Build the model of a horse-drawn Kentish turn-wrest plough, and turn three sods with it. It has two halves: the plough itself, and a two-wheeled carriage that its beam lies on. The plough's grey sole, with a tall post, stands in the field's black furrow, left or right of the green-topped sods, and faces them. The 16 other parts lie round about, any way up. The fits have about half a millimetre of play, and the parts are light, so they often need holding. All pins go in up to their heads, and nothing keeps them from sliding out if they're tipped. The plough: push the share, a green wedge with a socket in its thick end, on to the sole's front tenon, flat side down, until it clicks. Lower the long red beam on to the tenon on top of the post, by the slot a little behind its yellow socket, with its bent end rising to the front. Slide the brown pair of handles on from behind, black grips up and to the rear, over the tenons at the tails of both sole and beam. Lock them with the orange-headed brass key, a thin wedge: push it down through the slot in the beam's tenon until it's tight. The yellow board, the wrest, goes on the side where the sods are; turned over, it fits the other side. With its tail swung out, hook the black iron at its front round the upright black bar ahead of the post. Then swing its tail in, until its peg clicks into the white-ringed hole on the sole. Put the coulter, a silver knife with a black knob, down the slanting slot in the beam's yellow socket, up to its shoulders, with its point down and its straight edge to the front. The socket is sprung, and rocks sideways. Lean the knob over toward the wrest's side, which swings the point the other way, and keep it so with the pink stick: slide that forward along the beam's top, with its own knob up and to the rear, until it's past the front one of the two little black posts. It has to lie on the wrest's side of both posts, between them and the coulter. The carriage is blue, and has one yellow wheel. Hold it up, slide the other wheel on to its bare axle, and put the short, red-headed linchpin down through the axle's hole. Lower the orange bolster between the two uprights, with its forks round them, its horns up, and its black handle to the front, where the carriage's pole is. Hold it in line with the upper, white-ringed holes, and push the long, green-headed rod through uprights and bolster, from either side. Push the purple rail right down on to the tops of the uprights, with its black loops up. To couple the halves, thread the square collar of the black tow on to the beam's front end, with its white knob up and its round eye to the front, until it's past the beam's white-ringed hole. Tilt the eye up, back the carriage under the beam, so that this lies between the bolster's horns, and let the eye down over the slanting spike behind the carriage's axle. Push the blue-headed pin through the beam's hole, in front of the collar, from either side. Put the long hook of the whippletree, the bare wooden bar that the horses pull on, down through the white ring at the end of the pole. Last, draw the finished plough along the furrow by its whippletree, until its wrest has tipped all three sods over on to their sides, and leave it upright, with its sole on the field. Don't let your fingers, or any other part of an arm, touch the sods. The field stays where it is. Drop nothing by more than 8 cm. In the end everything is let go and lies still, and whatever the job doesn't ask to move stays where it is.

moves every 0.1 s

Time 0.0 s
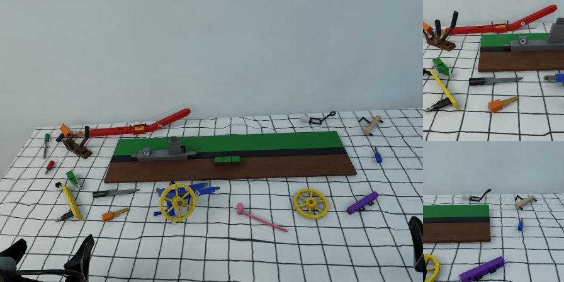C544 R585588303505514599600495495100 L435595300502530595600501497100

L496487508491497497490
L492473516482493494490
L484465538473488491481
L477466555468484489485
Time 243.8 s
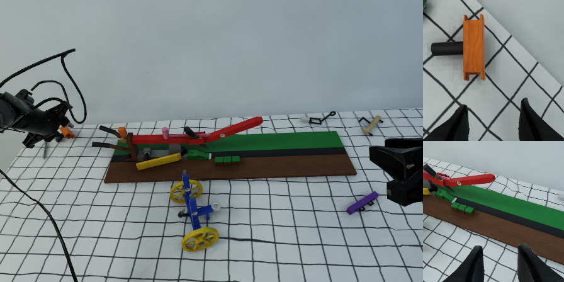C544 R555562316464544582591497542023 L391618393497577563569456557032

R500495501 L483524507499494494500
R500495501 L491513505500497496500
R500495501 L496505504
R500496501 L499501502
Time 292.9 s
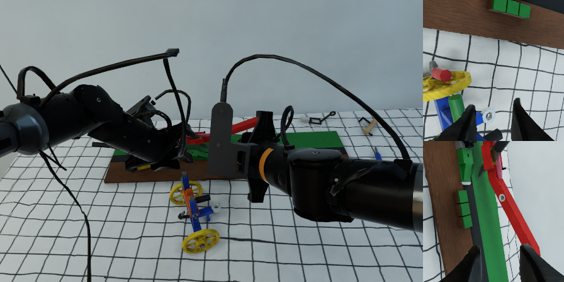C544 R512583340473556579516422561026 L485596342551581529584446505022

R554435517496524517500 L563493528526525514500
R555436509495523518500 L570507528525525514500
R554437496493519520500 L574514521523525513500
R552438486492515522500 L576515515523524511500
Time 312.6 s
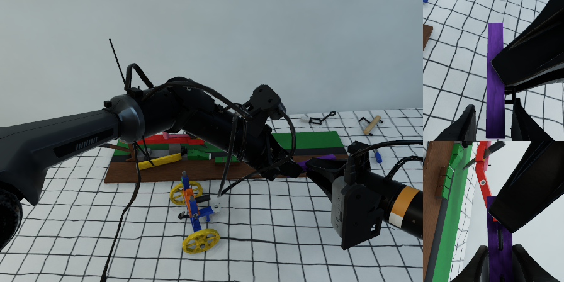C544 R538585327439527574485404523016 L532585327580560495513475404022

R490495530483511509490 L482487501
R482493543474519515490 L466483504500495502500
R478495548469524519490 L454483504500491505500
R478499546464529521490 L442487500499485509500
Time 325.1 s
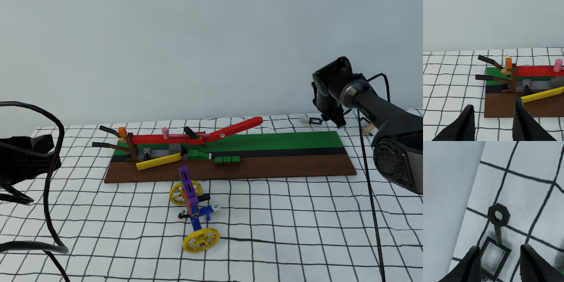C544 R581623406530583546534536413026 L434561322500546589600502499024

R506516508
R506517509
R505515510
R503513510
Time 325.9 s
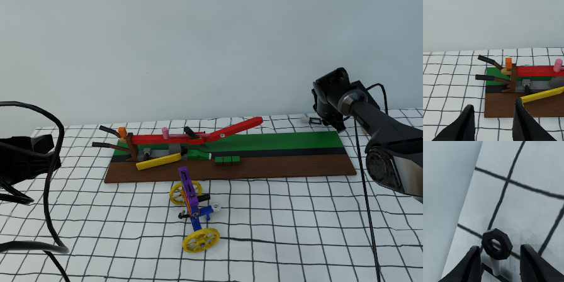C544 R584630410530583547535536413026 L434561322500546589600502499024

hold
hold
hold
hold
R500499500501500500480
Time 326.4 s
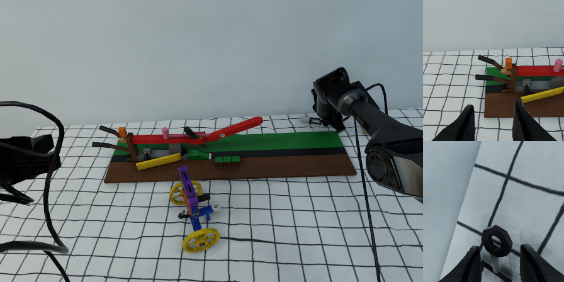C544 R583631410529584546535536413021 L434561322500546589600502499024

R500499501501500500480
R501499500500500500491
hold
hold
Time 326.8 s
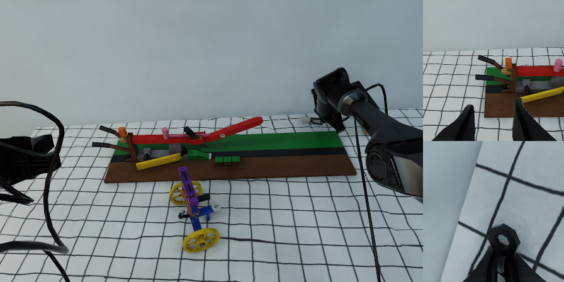C544 R583631410529583547535536414005 L434561322500546589600502499024

hold
R500499500500500500507
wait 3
R501488499 L510495512497501494500
R502476499 L521491524495502489500
R482467497501496505500 L537487539492502482500
R463462495502492510500 L547492549488502478500
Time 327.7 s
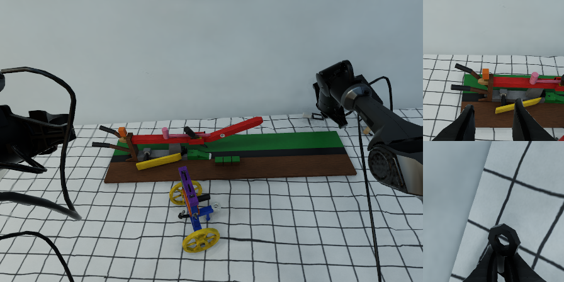C544 R582624409527584547535537414005 L443557330509548587599489496024

R443463491502488515500 L555498551486501477500
R431468485501485518500 L560503549485500479500
R425471480501484519500 L565509544485499480500
R426470478503485520500 L567514540484498482500
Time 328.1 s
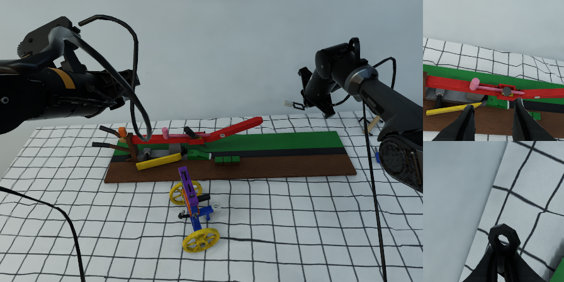C544 R566613406506586550539544419005 L461558346522557579594467497024

R428468475503486520500 L566516533486498485504
R432467472504487520500 L566519528486498486500
R434468468503488521500 L559520521488498489500
R434470465502489521500 L552520516489497491500
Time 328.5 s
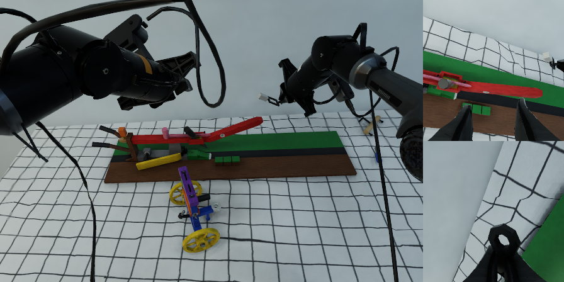C544 R542601395477583551538556426005 L486564356532564570587450506027

R434473462501490522500 L539517510491498494500
R435475459500490523500 L530514507493498496500
R440477457500492522500 L516509504496499499500
R446479457499494521500 L507505502
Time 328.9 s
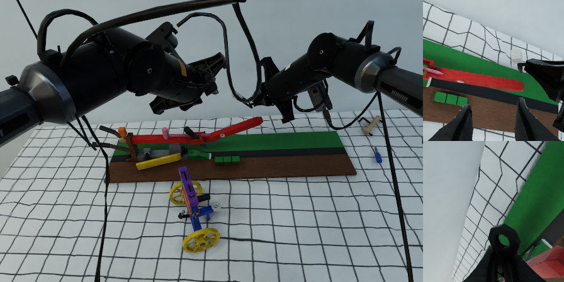C544 R522592381453574547530564429005 L496568358535567566584446510027

R456481461499496519500 L501503501
R464483466499497517500 L499502501
R474488474499499513500 L500503501
R480491480500500510500 L500503501
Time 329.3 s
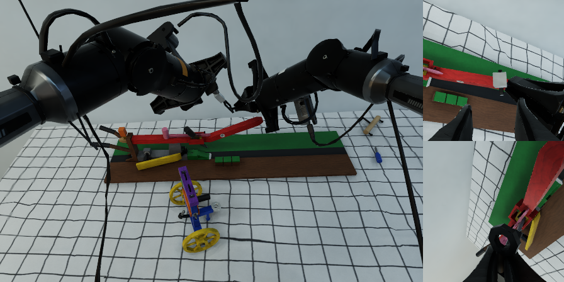C544 R512587370439566544521567429005 L496568358534567566584447510027

R487496489500500506500 L500503501
R493498495500500503500 L500502501
R496500499
R497501499
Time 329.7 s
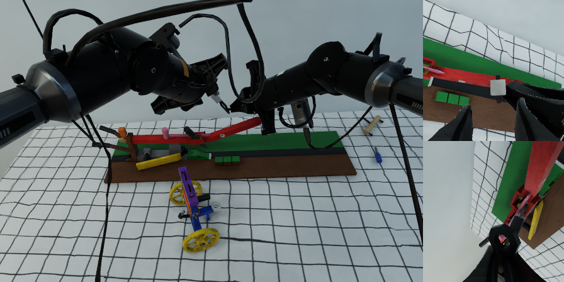C544 R510586369437564544519568429005 L496569358533568566584448511027

R497501499
R497501499
R497501499
R498501499
hold
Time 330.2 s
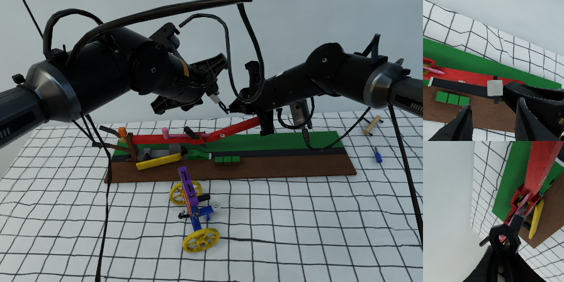C544 R509586368437563544518568429005 L496569358533568566584448511027

hold
hold
hold
L502506507499499500500
L504512514498498500500
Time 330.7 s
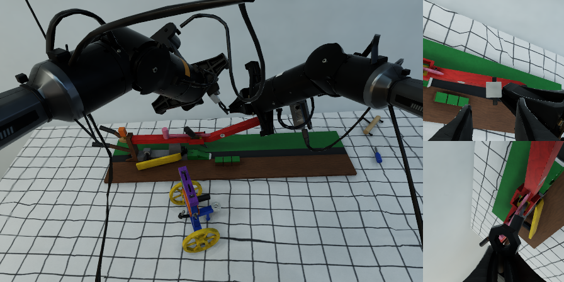C544 R509586368437563544518568429005 L497569359533568565584448511027

L505516518
L505517518
L502510513
L500502508
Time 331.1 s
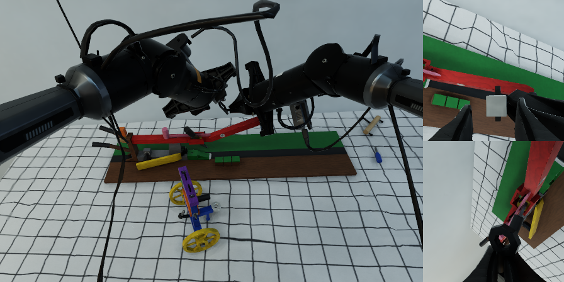C544 R509586368437563544518568429005 L499576363532570563585449514027

L499497505
L498496505
L498496504
L498496504
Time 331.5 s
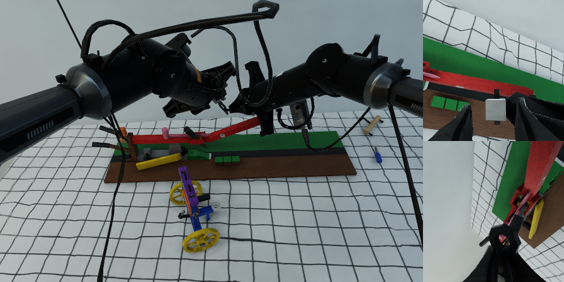C544 R509586368437563544518568429005 L499575363532570564585449513027

L499497503
L499498502
L499499501500500500478
L500499500500500500478
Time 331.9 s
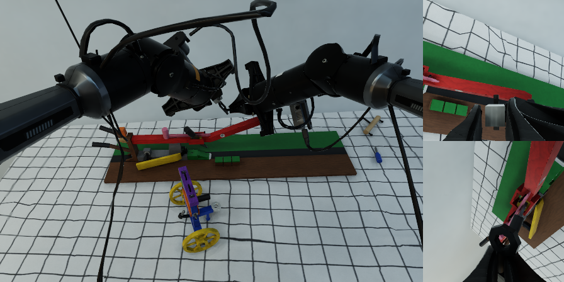C544 R509586368437563544518568429005 L499575364532569565584448513013

L500500500500501500491
L500500499500501500495
L500500500500501500495
L500500500500500500495
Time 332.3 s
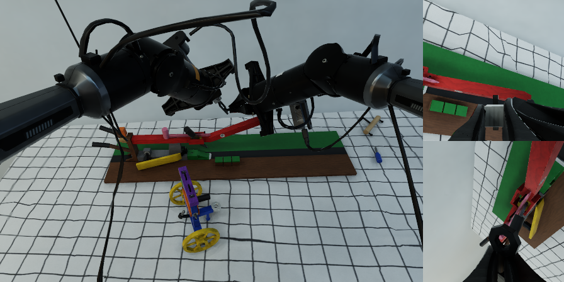C544 R509586368437563544518568429005 L499575364533569565585448513011

hold
hold
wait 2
R500500500500500500514
R500500500500500500512
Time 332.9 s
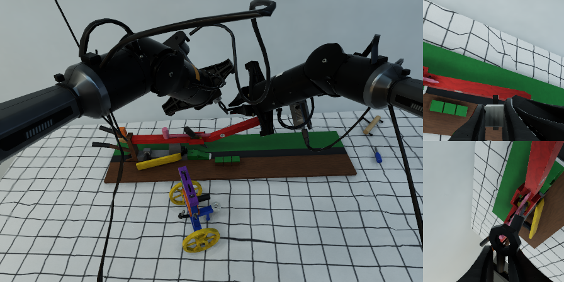C544 R509586368437563544518568429014 L499574364533569565585448513011

R500500500500500500506
hold
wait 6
R508494496
R515488492500501499500
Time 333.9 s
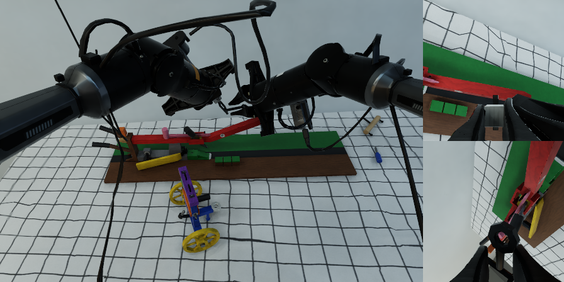C544 R510585367436563545518568429017 L499574364533569565584448513011

R515478481501499501500
R512472472501497503500
R497496460494494504505
R483522453488491505505
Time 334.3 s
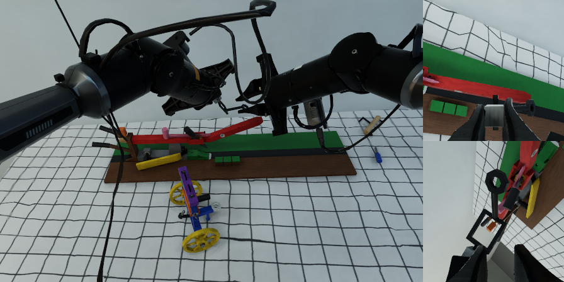C544 R512579358433561542518568429020 L499574364533569565584448513011

R475542448483489505508
R473548445481488505506
R477543446481490505507
R480539449482492505505
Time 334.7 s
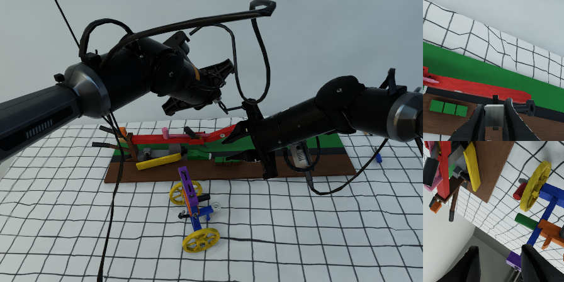C544 R504594341426564522523554419029 L499574364533569565584448513011

R486537461484494503500
R490536471486495501500
R494532482489497499500
R496529487491498499500
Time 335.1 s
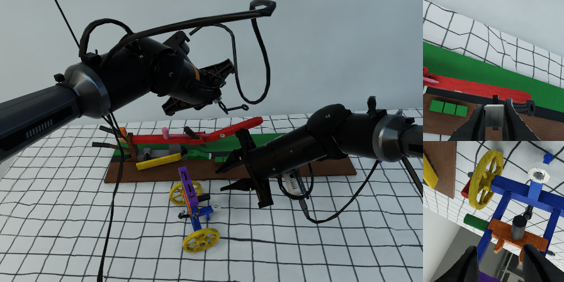C544 R501602332425565511525544414030 L499574364533569565584448513011

R498519491493499499500
R498511494495499500500
R499507496497499500500
R499506497497499500500
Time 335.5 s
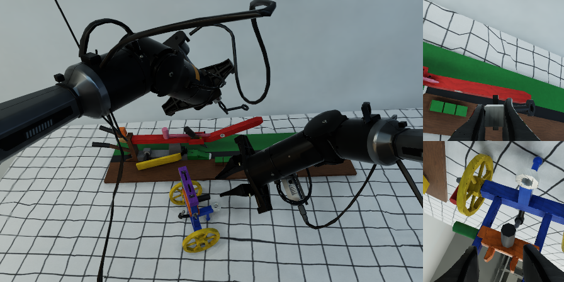C544 R501605331425565509525542413030 L499574364533569565584448513011

R499506497497499499500
R499507496497499499500
R499505497
R500503498
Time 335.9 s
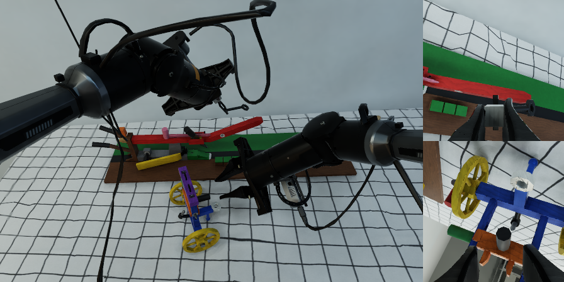C544 R501607330425566507526540412030 L499574364533569565584448513011

hold
hold
hold
hold
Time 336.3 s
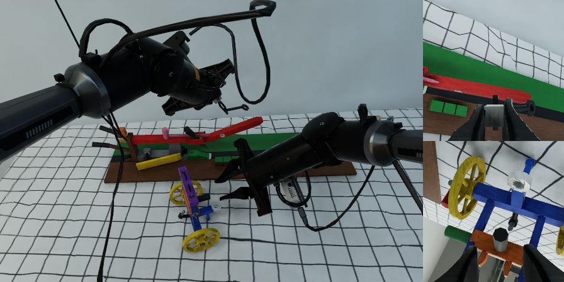C544 R501607330425566507526539412030 L499574364533569565584448513011

hold
R492506502
R485511503500499501500
R481514504
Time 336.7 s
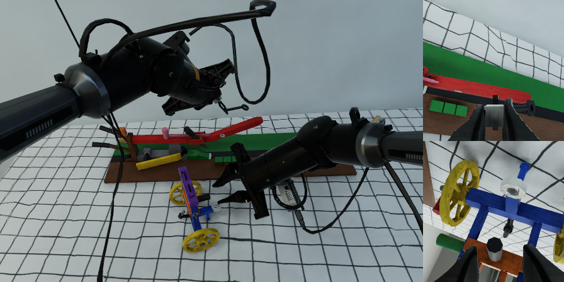C544 R499611329425567504528537411030 L499574364533569565584448513011

R479512506
R486505507502501502500
R492500507503502502500
R497496507503502501500
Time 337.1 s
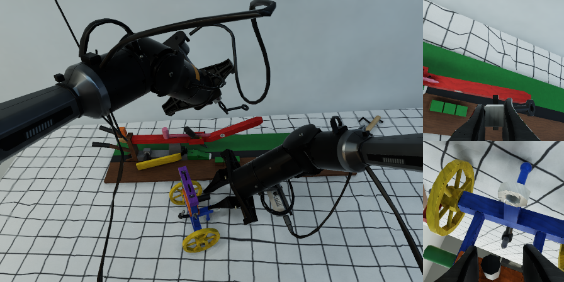C544 R495614329425566504528537411030 L499574364533569565584448513011

R498496507503501501500
R498496506
R499496505
R499497504
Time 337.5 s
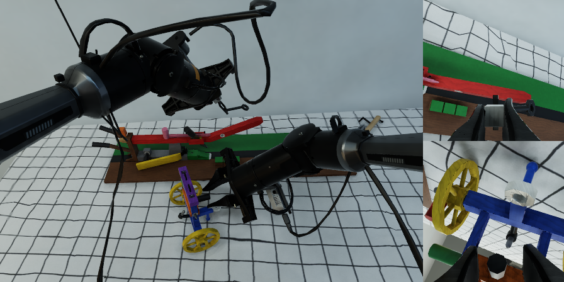C544 R494613330425566505528538412030 L499574364533569565584448513011

R500498503
R500498503501501500476
R500498502500501500477
R500499501500501500489
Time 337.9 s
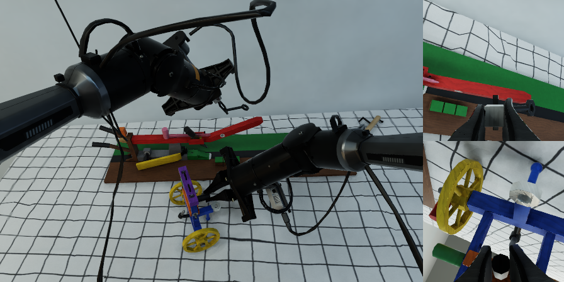C544 R494613330425565506527539412012 L499574364533569565584448513011

R500499500500500500495
R500499500500500500495
R500499500500500500495
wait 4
R501487501500501500490
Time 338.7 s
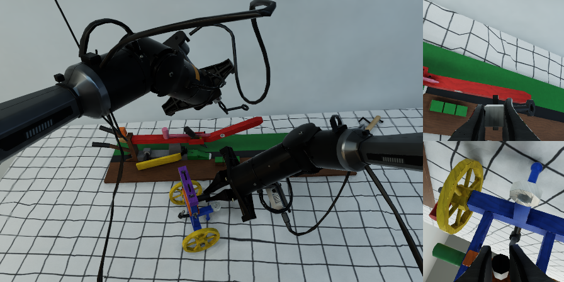C544 R494613330425565506527539412012 L499574364533569565584448513011

R503474502
R524462497501509500490
R543454491501516501490
R563459496500522501490
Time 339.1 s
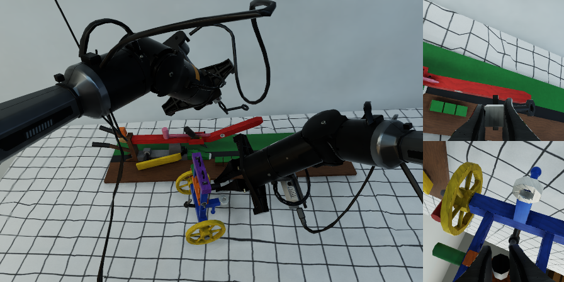C544 R502602329426566514518540410012 L499574364533569565584448513011

R573470505499526501490
R575485522499526500490
R574495534500525499490
R572501542500524499490 L512503506499503500490
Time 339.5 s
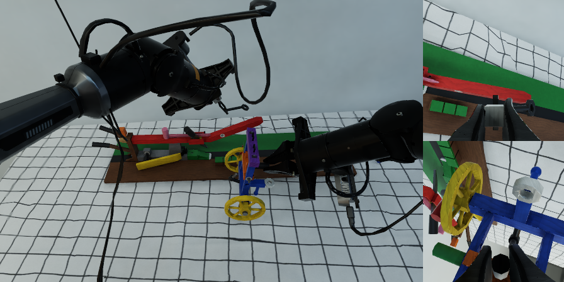C544 R526596337433566534492539408012 L499574365533569565584448513011

R571503544500523499490 L525506511498505500490
R571503544500523500490 L541513518496509500490
R570504545500523500490 L553521519494512500490
R563507549501517499490 L558525516494515499490
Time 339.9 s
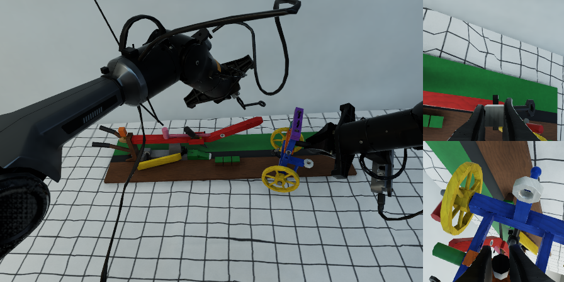C544 R550598351445567549468538413012 L511578372538570560585447508011

R556511552502511499490 L557527511495515499490
R539517549502500499490 L543527506496513499490
R524521544501493500490 L530526503497511499490
R510517532501489501490 L513521500498507500490
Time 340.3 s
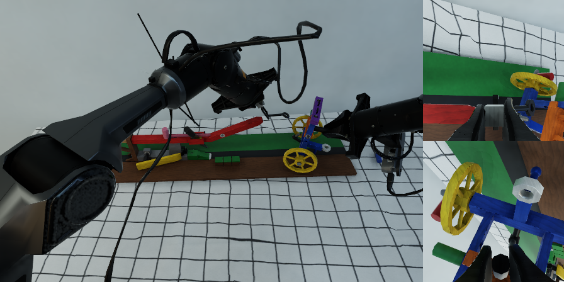C544 R563604367449568553466540415012 L523587376546572552584446500011

R503512523501490502490 L502517499499504500490
R500504512501493502490 L498508500
R499499505501496502490 L499503500
R499496501
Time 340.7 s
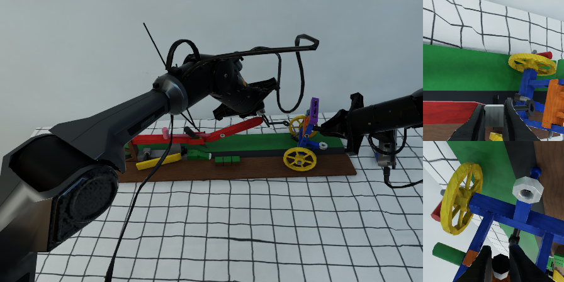C544 R564609372445568548472540412012 L524592375547573549585447498011

R500495500 L501497500
R500496500 L501497499
R500496500 L501497499
R500497500 L500497499
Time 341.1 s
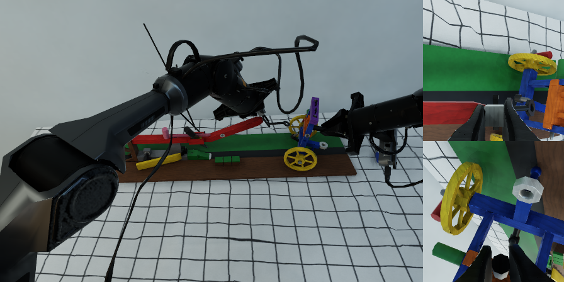C544 R564608372444568548473540412012 L524593375548573549584446498011

R499497500 L500497500
L500497500
L500498500
hold
